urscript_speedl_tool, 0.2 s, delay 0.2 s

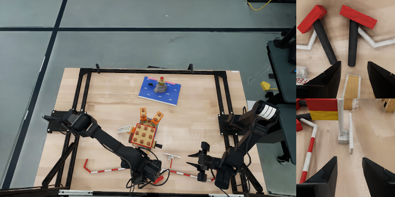R 213 971 103, -81 55 21, 23 -4 97, 28. L -25 947 72, 15 99 -1, -97 15 18, 32. Camera 1034, 0 91 42, 100 0 0

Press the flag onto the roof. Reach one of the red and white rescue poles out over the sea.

speedl(in_tool([-0.006, 0.004, 0.013, 0.01, 0.01, -0.01]), a=5) # right
rq_move(168) # right
speedl(in_tool([0.000, -0.005, 0.017, 0.01, 0.06, 0.00]), a=5) # left
rq_move(154) # left
